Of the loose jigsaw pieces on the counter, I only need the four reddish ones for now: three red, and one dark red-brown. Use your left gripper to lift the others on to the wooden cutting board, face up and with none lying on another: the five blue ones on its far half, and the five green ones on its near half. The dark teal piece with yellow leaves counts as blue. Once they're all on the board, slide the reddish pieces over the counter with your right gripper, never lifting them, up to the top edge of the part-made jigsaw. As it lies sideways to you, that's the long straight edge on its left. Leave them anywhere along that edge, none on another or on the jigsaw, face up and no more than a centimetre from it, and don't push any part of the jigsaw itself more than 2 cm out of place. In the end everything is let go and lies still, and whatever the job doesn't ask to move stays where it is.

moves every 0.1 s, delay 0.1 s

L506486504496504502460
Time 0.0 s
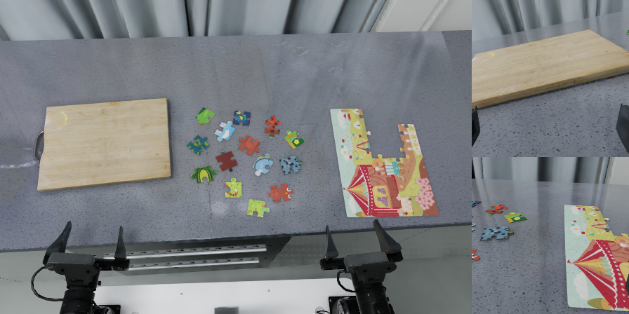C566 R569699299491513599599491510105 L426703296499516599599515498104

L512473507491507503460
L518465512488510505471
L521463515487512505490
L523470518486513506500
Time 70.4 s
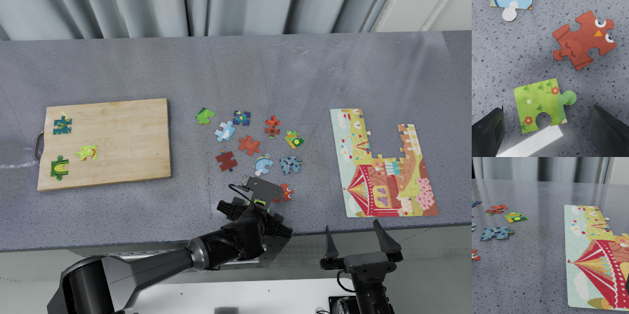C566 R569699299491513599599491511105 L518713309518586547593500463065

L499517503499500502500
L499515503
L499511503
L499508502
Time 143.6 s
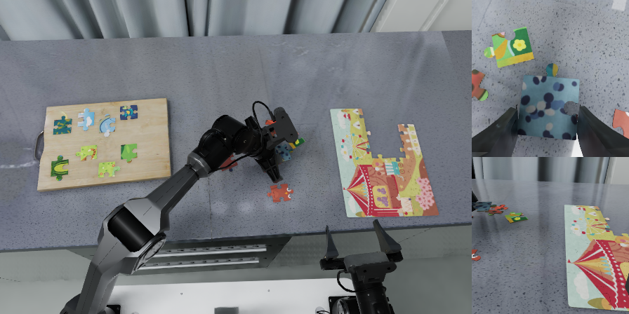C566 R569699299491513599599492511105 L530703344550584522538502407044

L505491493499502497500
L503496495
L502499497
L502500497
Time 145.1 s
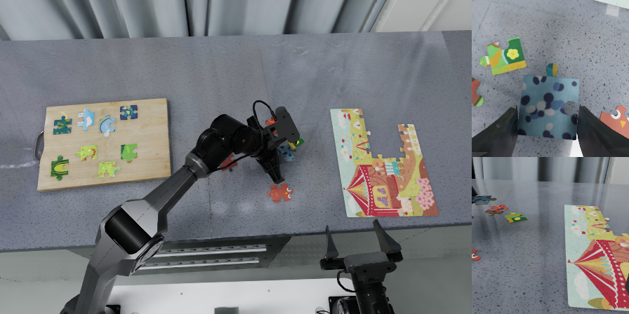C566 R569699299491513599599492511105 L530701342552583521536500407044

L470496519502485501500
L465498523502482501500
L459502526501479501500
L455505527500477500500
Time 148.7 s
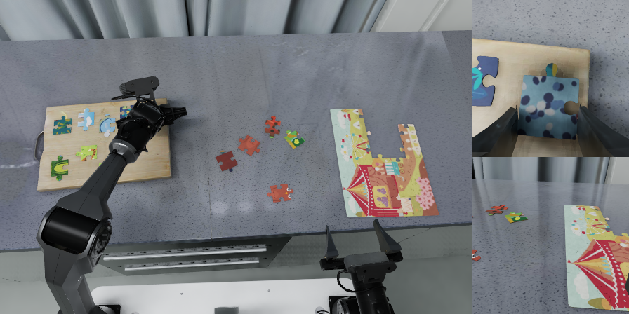C566 R569699299491513599599492511105 L450711372487584553597499525044

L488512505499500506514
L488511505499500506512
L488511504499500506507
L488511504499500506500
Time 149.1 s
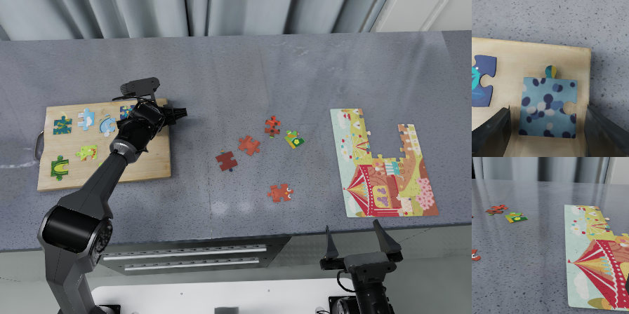C566 R569699299491513599599492511105 L450711372487584553597499524055

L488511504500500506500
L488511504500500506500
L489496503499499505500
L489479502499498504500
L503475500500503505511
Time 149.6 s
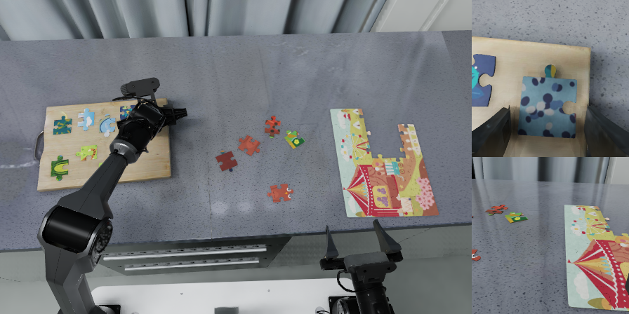C566 R569699299491513599599492511105 L450709372488584553597498525055

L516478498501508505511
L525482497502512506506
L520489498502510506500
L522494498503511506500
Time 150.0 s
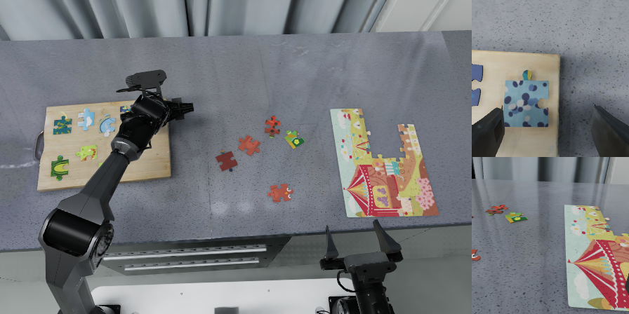C566 R569699299491513599599492511105 L458702371493583555599497516065

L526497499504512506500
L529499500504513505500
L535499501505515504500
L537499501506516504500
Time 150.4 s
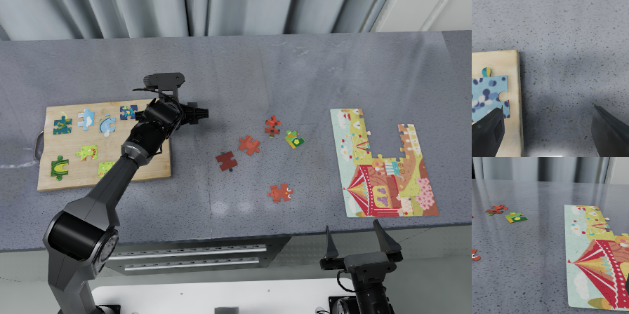C566 R569699299491513599599492511105 L469700369500582557600498503065

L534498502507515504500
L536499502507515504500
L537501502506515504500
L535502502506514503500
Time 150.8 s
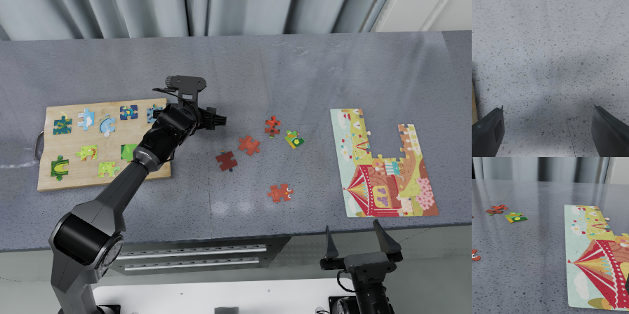C566 R569699299491513599599492511105 L483699368511579560599498484065

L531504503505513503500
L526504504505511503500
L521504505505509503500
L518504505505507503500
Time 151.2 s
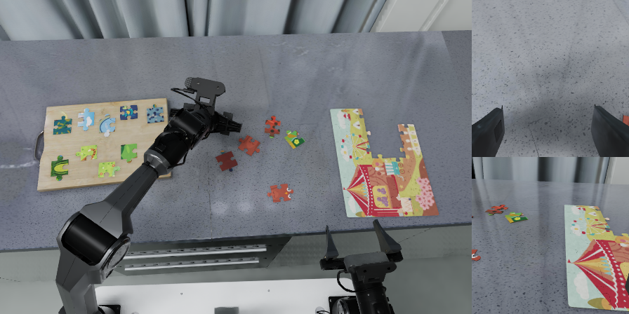C566 R569699299491513599599492511105 L491699367518578560597498474065

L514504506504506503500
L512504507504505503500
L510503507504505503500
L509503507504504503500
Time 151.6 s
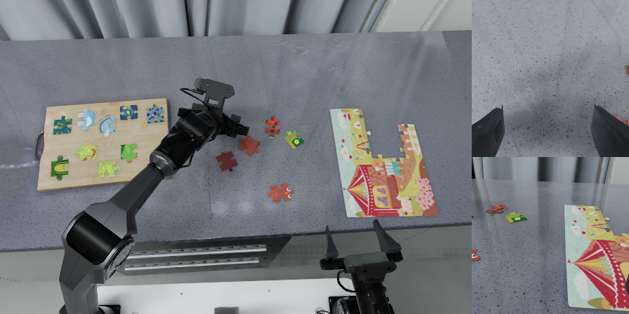C566 R569699299491513599599492511105 L496699366521577560595498469065

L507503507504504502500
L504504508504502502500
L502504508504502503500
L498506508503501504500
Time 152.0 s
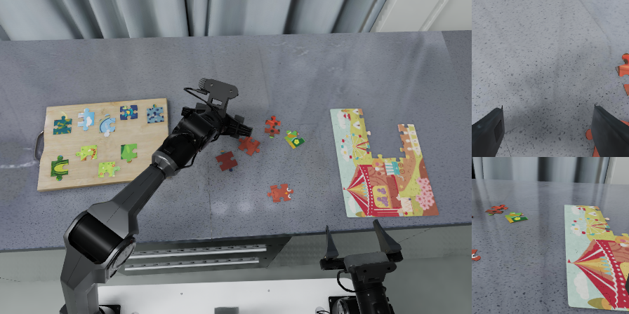C566 R569699299491513599599492511105 L497698366523576560594498467065

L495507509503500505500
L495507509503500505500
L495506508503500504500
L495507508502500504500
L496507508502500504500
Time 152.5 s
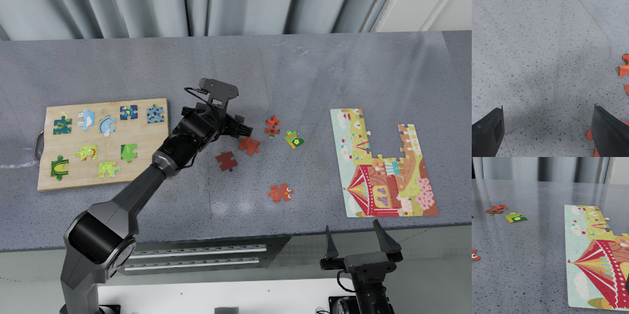C566 R569699299491513599599492511105 L497698366523576560594498467065

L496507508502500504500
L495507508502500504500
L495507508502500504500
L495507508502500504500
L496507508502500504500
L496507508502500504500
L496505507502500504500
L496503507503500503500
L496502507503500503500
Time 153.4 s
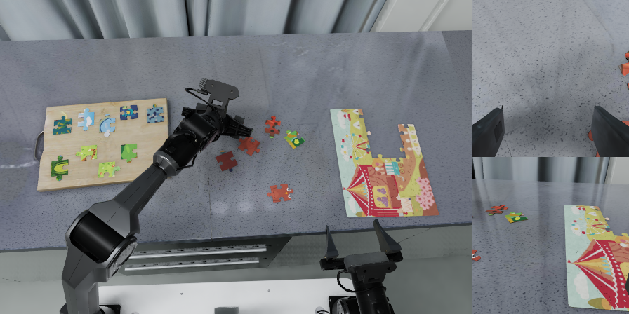C566 R569699299491513599599492511105 L497699367522577560594500467065

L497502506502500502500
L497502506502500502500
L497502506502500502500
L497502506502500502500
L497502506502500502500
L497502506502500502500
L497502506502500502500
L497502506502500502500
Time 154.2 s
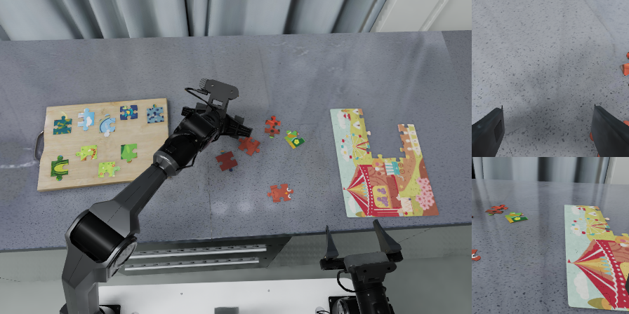C566 R569699299491513599599492511105 L496700367521577560594500467065

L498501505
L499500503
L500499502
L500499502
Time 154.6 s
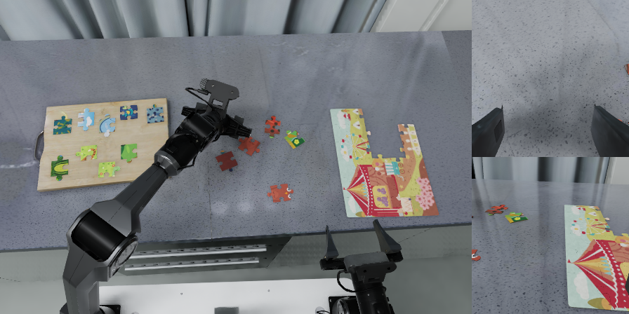C566 R569699299491513599599492511105 L496700368520576561594502466065

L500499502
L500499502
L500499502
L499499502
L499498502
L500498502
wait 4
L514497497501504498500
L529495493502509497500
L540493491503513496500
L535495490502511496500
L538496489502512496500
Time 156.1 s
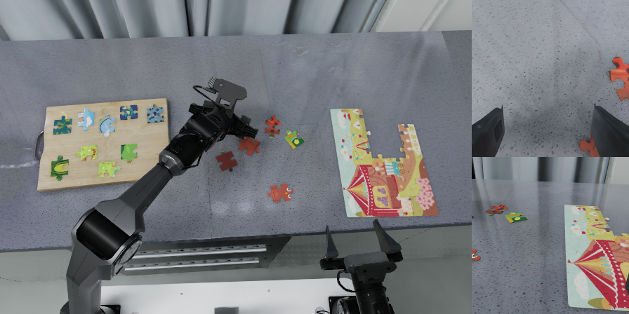C566 R569699299491513599599492511105 L504699367528574561590501457065

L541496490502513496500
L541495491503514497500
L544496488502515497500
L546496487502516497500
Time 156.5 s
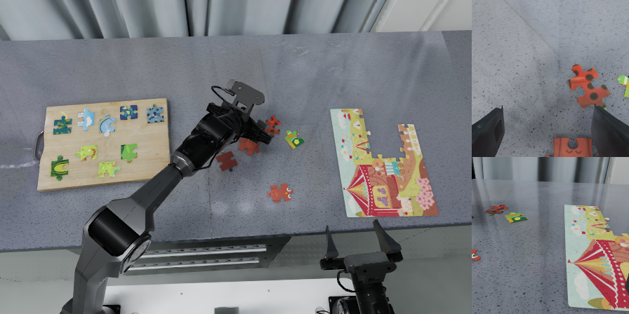C566 R569699299491513599599492511105 L517699366538572558583501444065

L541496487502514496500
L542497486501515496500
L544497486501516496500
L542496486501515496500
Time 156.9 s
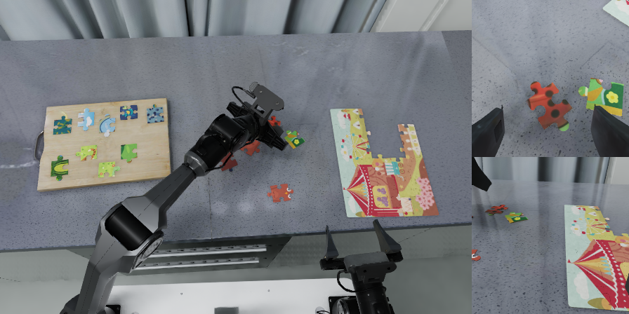C566 R569699299491513599599492511105 L530701364549570552572501431065

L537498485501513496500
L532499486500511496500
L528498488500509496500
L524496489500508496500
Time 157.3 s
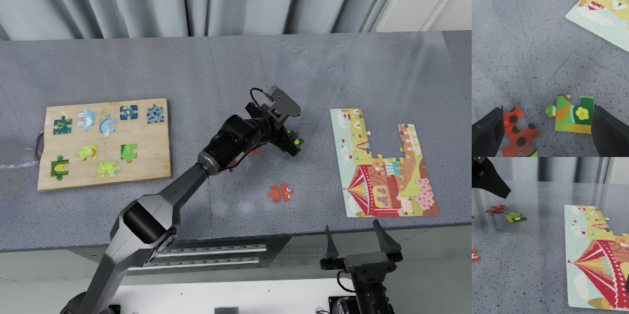C566 R569699299491513599599492511105 L538703363554569548565502424065

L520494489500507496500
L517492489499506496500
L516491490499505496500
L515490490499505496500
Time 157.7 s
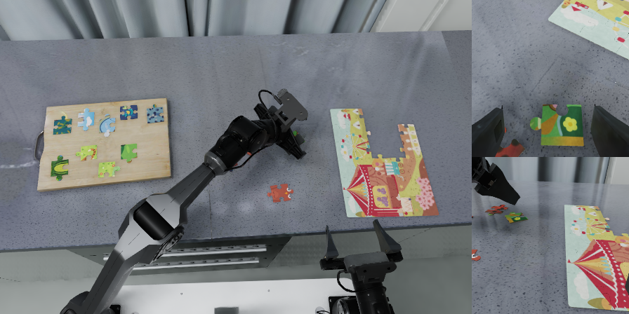C566 R569699299491513599599492511105 L542705363557569545561502421065

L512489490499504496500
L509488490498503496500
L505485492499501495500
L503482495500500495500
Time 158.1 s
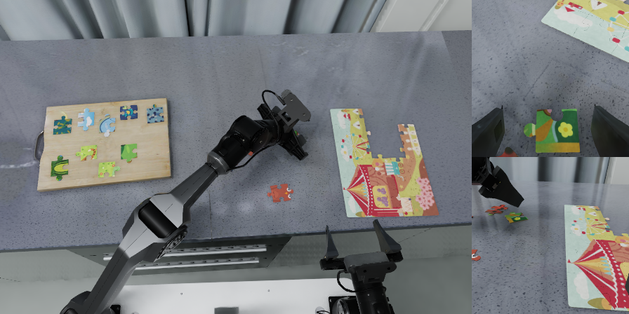C566 R569699299491513599599492511105 L543706363558569544559502419065

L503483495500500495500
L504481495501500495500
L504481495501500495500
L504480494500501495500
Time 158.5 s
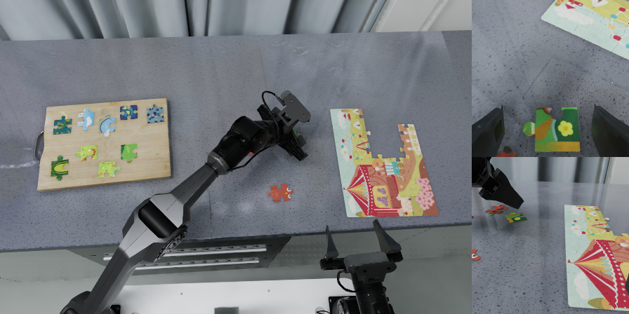C566 R569699299491513599599492511105 L543707363557569544559502419065

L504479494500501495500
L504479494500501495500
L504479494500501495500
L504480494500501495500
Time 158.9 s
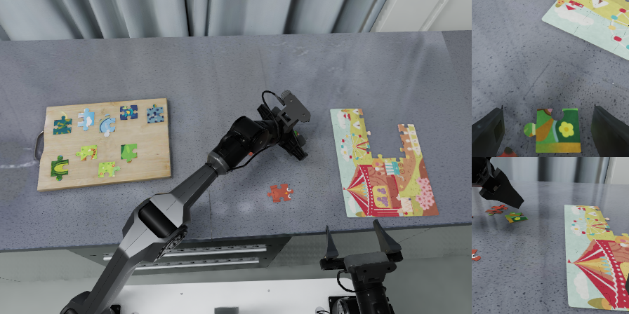C566 R569699299491513599599492511105 L543707363557569544559502419065

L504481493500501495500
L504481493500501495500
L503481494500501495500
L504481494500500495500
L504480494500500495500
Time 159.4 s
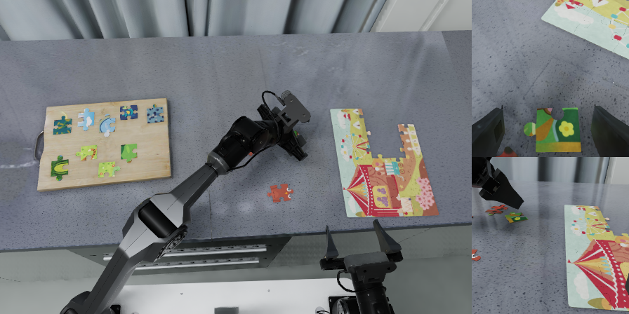C566 R569699299491513599599492511105 L543707363557569544559503419065

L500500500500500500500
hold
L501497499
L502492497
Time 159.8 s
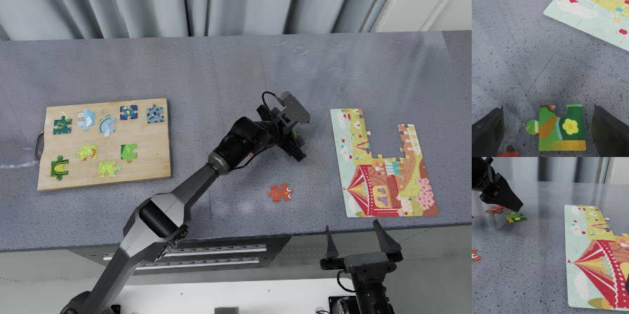C566 R569699299491513599599492511105 L542710363555570544559505419065

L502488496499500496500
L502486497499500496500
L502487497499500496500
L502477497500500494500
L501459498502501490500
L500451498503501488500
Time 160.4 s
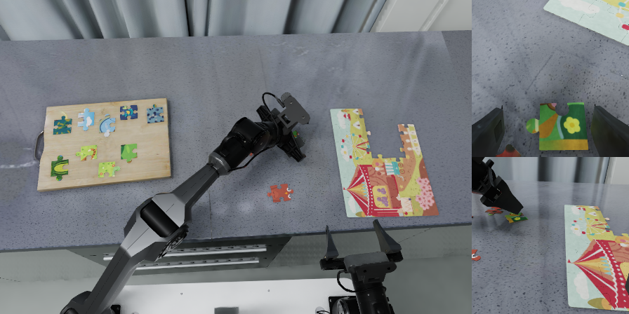C566 R569699299491513599599492511105 L543710363556570544559504419065

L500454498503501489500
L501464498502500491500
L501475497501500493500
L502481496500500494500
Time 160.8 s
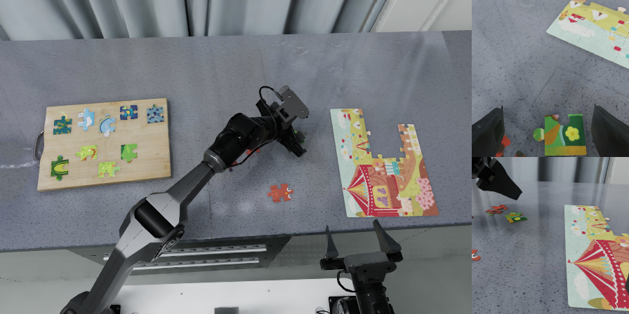C566 R569699299491513599599492511105 L542703364559566546558504419065

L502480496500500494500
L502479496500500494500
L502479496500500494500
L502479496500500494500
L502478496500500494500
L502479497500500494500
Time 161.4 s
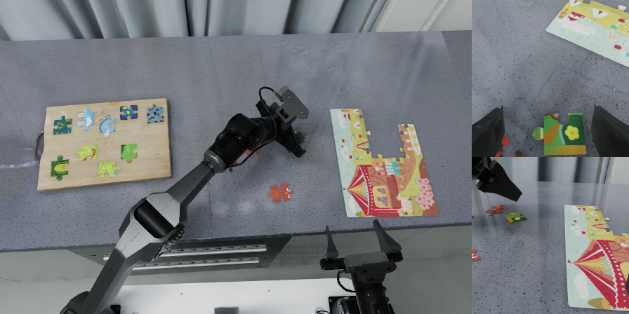C566 R569699299491513599599492511105 L542703364560566545558503419065

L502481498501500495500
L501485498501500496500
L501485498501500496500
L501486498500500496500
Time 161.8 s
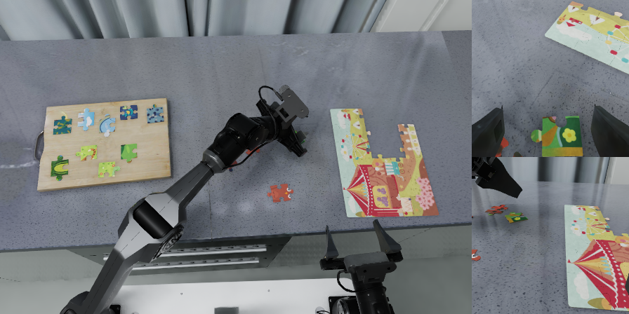C566 R569699299491513599599492511105 L543701364561565546558503419065

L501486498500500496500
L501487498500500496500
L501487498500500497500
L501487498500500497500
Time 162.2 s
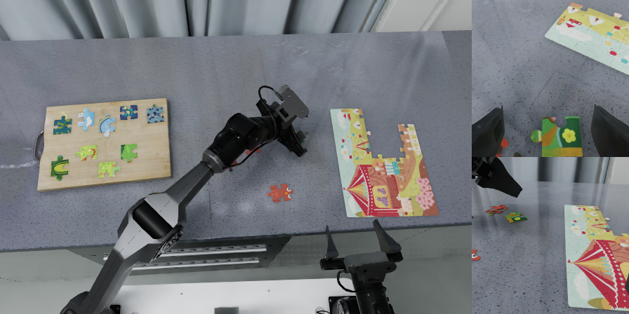C566 R569699299491513599599492511105 L543701364561565546558503419065

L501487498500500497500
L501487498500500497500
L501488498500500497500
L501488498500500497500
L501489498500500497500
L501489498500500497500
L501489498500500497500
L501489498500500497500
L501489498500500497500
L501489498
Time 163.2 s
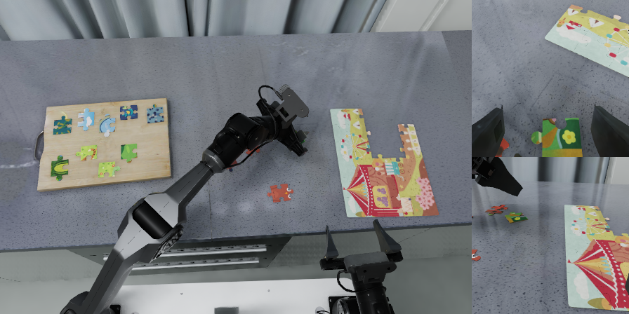C566 R569699299491513599599492511105 L543700364561564546558502419065

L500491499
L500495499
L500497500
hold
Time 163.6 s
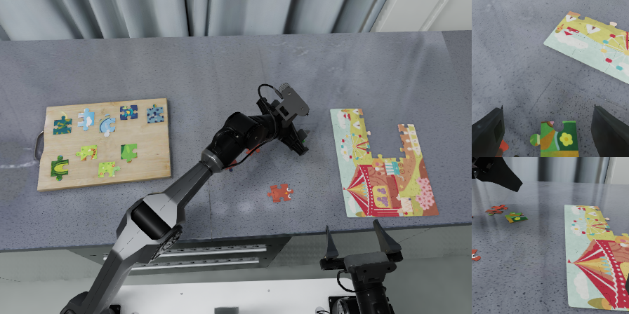C566 R569699299491513599599492511105 L543698363562563546558502419065

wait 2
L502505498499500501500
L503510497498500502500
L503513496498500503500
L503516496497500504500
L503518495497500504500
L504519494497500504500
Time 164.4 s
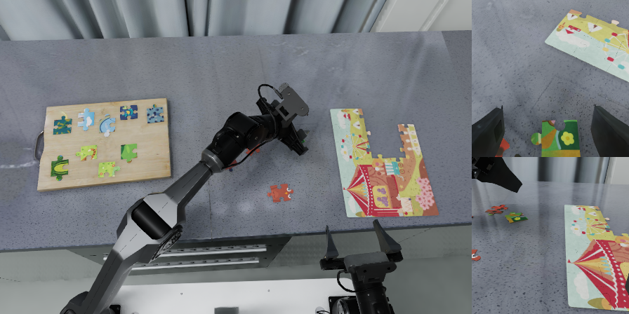C566 R569699299491513599599492511105 L543700363561564546559502419065

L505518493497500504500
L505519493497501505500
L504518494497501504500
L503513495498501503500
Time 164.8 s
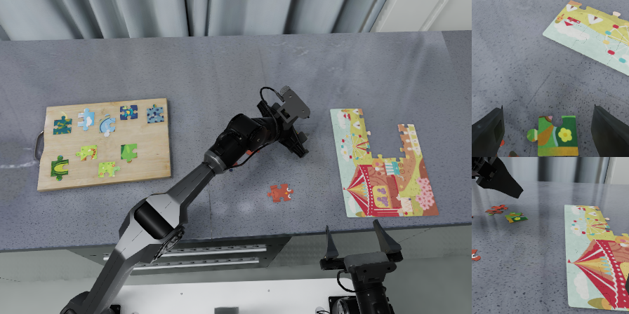C566 R569699299491513599599492511105 L543703363560567545559502419065

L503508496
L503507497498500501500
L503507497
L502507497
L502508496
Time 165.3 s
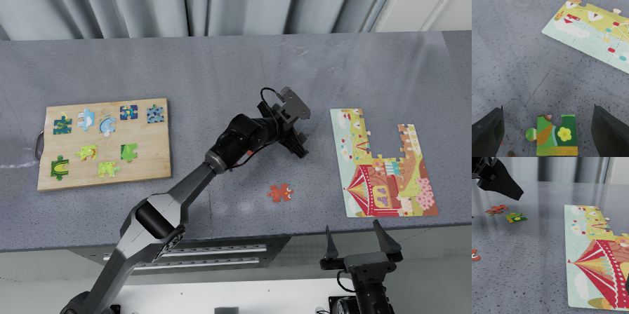C566 R569699299491513599599492511105 L543703363560566545559502419065

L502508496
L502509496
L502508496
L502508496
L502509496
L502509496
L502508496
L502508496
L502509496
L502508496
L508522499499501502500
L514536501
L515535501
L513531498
